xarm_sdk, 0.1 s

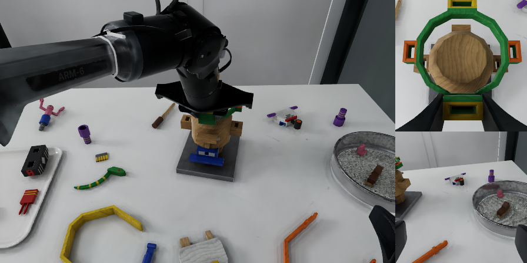R 176 -293 172, 97 1 -25, -3 -99 -13, 100. L 421 -38 161, 49 -12 -86, -22 -98 1, 34. Camera -2 -21 470, 76 1 -65, 0 -100 -1
right.set_servo_cartesian([176.3, -292.5, 172.2, -152.2, -73.5, -28.4])
right.set_gripper_position(850)
left.set_servo_cartesian([421.3, -38.4, 161.3, 179.4, -30.3, -12.3])
left.set_gripper_position(289)

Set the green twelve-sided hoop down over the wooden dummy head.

right.set_servo_cartesian([176.3, -292.5, 172.3, -152.2, -73.5, -28.4])
left.set_servo_cartesian([419.6, -37.4, 158.8, 179.7, -30.0, -12.5])
left.set_gripper_position(0)
